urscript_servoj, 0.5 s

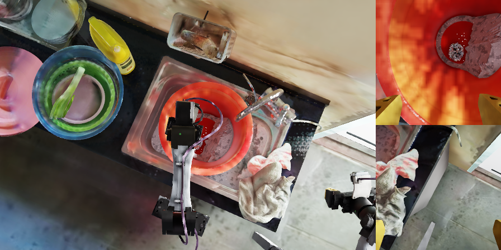R joints -9 81 85 -72 -20 -32, 312 -221 429, 41 28 -87, 47 -88 -7, 93. L joints 21 89 80 -69 0 11, 298 342 356, 21 8 -97, 17 -98 -5, 66. Camera 141 263 1675, 13 5 -99, 40 -92 0
servoj([-0.1566, 1.4139, 1.4913, -1.2487, -0.3532, -0.5527]) # right
rq_move(0) # right
servoj([0.3596, 1.5488, 1.4004, -1.1973, -0.0006, 0.1960]) # left
rq_move(74) # left

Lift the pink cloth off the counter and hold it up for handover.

servoj([-0.1085, 1.5131, 1.4531, -1.1701, -0.4912, -0.7356]) # right
servoj([0.5219, 1.6094, 1.5856, -1.2733, -0.1284, 0.4380]) # left
rq_move(70) # left
